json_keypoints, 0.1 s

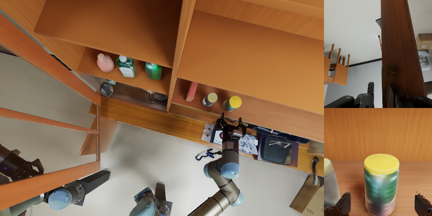R 676 -550 869, 90 -4 -43, -4 -100 0, 87. L 195 210 1062, -43 -73 -53, 86 -50 0, 24. Camera 444 -223 1919, 18 4 -98, 22 -98 0
{"right": {"points": [567.0, -545.8, 920.3, 677.7, -496.8, 869.1, 673.4, -603.8, 869.5]}, "left": {"points": [245.7, 297.2, 1125.9, 213.6, 198.4, 1061.8, 175.5, 220.6, 1061.8]}}

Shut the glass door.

{"right": {"points": [567.1, -545.6, 920.3, 677.6, -496.5, 869.0, 673.4, -603.8, 869.5]}, "left": {"points": [246.1, 293.7, 1126.6, 214.4, 194.8, 1062.7, 176.6, 216.6, 1062.7]}}
